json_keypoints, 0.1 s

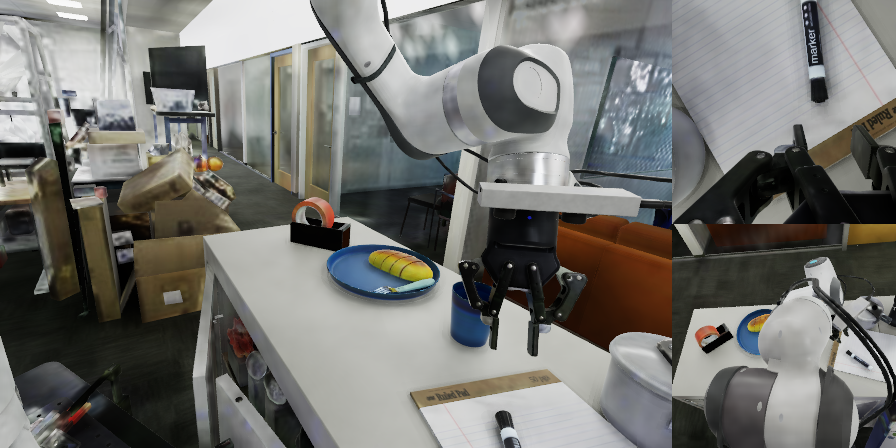R 384 -422 92, -35 -13 -93, -21 98 -6, 38. Camera -36 -402 349, 83 45 -32, 49 -87 5
{"arm": {"points": [425.4, -406.5, 204.0, 389.9, -450.3, 94.1, 377.6, -393.7, 90.8]}}

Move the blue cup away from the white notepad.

{"arm": {"points": [444.2, -384.6, 233.4, 414.5, -421.8, 119.5, 408.9, -364.5, 116.9]}}
